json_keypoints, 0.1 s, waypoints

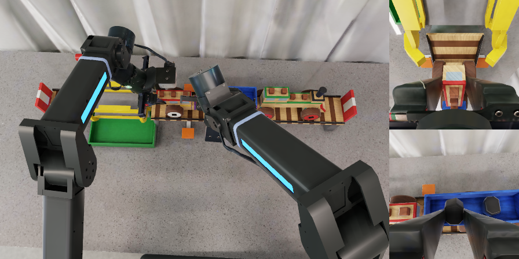R 478 -50 182, 60 -2 -80, -9 -100 -4, 23. L 497 95 130, -2 -52 -85, 100 -4 0, 31. Camera 150 3 845, 33 1 -94, -1 -100 -1
{"right": {"points": [406.2, -46.9, 278.4, 480.2, -28.0, 183.3, 476.4, -71.2, 181.7]}, "left": {"points": [499.5, 157.4, 232.2, 522.6, 93.7, 129.8, 471.3, 95.8, 129.8]}}

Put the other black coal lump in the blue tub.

{"right": {"points": [411.9, -46.6, 269.7, 488.2, -40.3, 176.8, 487.1, -60.3, 176.7]}, "left": {"points": [499.9, 157.8, 232.0, 506.9, 94.5, 129.8, 486.9, 95.4, 129.8]}}
